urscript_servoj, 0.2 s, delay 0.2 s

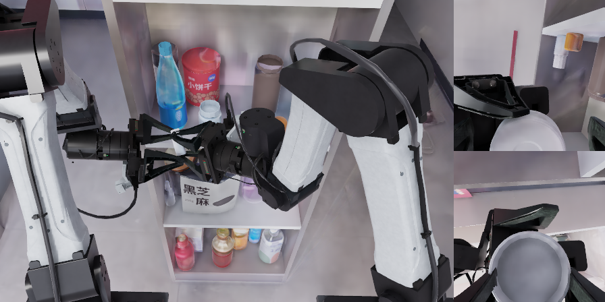R joints 39 123 35 74 -25 85, 308 117 -248, 43 88 -22, -12 -19 -98, 50. L joints 15 125 57 -42 76 -79, 315 133 -265, 17 -96 -23, 97 21 -14, 84. Camera -156 36 283, 65 -1 -76, 1 -100 2
servoj([0.6744, 2.1464, 0.6049, 1.3002, -0.4312, 1.4907]) # right
rq_move(125) # right
servoj([0.2554, 2.1752, 1.0006, -0.7260, 1.3305, -1.3806]) # left
rq_move(36) # left

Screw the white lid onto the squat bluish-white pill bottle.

servoj([0.6758, 2.1468, 0.6054, 1.3003, -0.4290, 1.4883]) # right
rq_move(161) # right
servoj([0.2508, 2.1321, 0.9766, -0.7230, 1.3637, -1.4068]) # left
rq_move(144) # left
